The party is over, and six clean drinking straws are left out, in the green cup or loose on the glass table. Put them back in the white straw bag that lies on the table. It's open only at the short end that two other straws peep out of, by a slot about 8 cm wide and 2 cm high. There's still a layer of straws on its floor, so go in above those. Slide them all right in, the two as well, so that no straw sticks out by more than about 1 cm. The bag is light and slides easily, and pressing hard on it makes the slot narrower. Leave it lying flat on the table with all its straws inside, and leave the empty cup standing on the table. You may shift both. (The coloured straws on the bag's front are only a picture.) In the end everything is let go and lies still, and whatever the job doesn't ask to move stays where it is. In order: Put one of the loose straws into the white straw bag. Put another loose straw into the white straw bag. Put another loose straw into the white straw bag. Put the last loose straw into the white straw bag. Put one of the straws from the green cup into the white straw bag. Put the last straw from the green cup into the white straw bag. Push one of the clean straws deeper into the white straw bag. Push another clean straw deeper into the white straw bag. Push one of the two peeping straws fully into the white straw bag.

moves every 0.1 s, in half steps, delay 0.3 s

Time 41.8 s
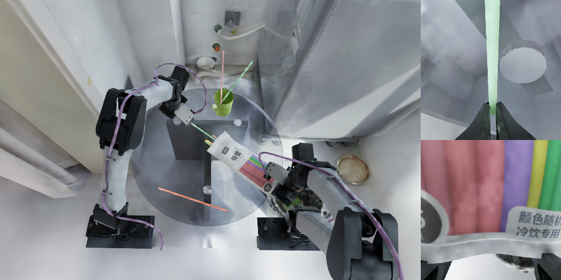C563 R567711308489599508560500580070 L464710392490595528441517421004

R508502499500502494500 L491496511496500494500
R510502497497502492500 L491498509
R510502495497502492500 L490502507
R510502495498502494500 L490504507
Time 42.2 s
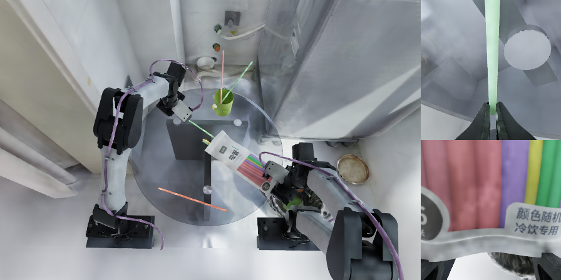C563 R566711310486599510560501580070 L463708394494596528440518422004

R510502497498502494500 L490504507
R508502497 L490506507
R506500498 L492508503
R506500498 L490506503
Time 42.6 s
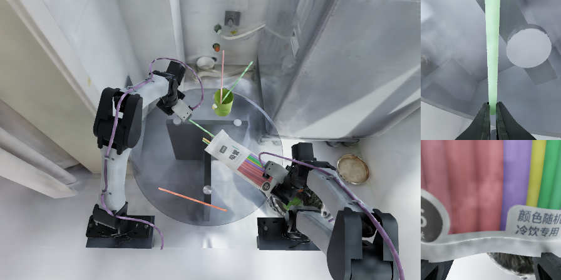C563 R566711310487599510559500581070 L463707394495596527440519422004

R504500496 L490502505
L492498507
L492496507
L492498507
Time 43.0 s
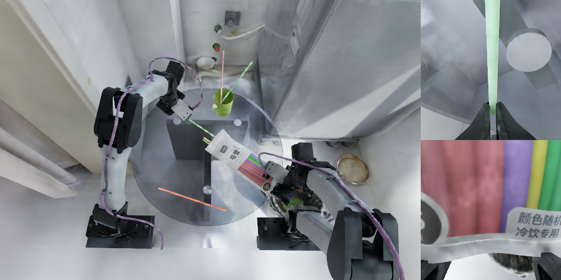C563 R566711310488599510559499581070 L464708394497597525440518422004

L492498505
L492498505
L494498504
L496498504
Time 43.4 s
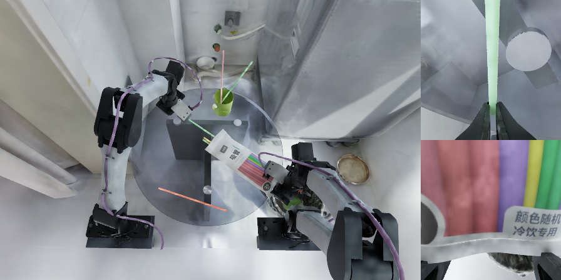C563 R567711310489599510560499580070 L463708394497597525440518422004

L498498504
hold
hold
hold
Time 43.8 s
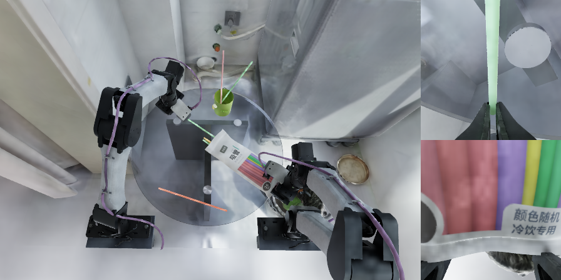C563 R567711310489599510560499580070 L463708394496597525440517422004

hold
hold
hold
hold
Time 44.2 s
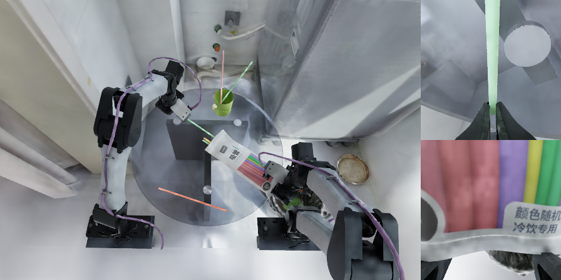C563 R567711310489599509560499580070 L462708395495597525440517422004

hold
L506496498504498500500
L510494493506494500500
L515494483506490500500
L518494471504488500500
L530488466504492500500
L538476467508494499500
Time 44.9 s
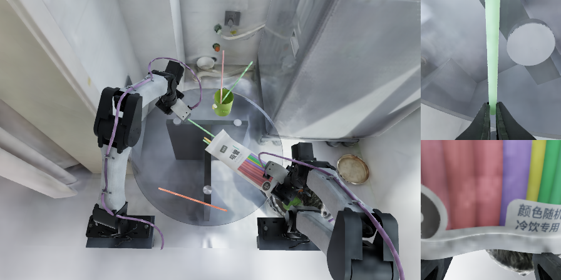C563 R567711310489599509560499580070 L462709395495596526441518421004

L532472476508498499500
L525474480506500500500
L513476489
L505478492
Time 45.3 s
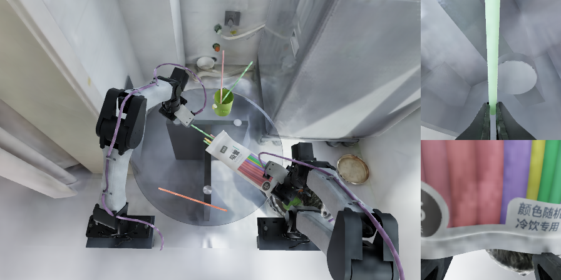C563 R567711310489599509560499580070 L466712390493597524443516420004

L503478492
L505478492
L505478492
L506478496
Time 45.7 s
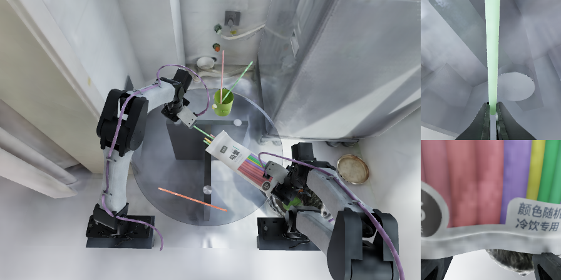C563 R567711310489599509560499580070 L467712389493597525442516420004

L504484500
L502494500
hold
L500504496
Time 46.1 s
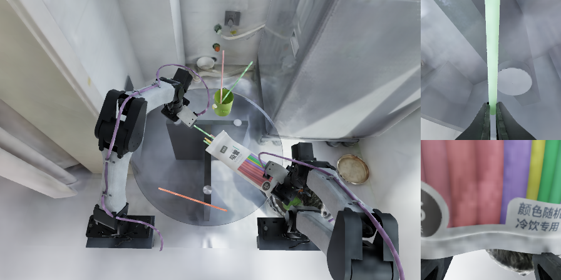C563 R567711310489599509560499580070 L468709388493596527443518420004

L500502496
hold
hold
hold
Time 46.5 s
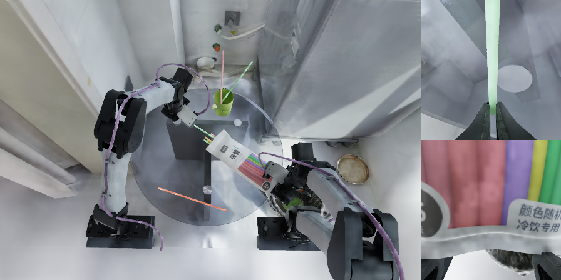C563 R567711310489599509560499580070 L468708388492596527443518420004

L505500492498498500500
L509502483494494502500
L524504468492492503500
L535508453488490505500
L552508438485490509500
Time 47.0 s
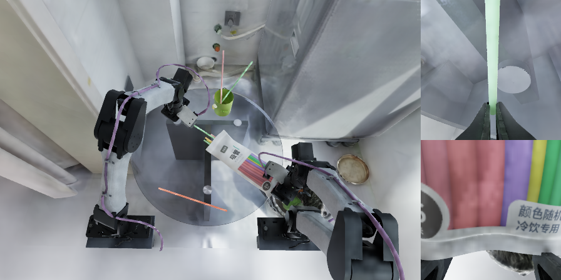C563 R567711310489599509560499580070 L468709388492596527443518420004

L561510427481490511500
L571508425481492513500
L573512425481492513500
L571522425479492516500
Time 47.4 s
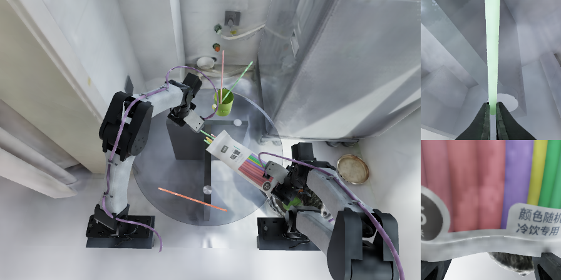C563 R567711310489599509560499580070 L474709382490597523445514418004

L569530425477492516500
L562530437479494514500
L556528448483496511500
L540526465486498507500
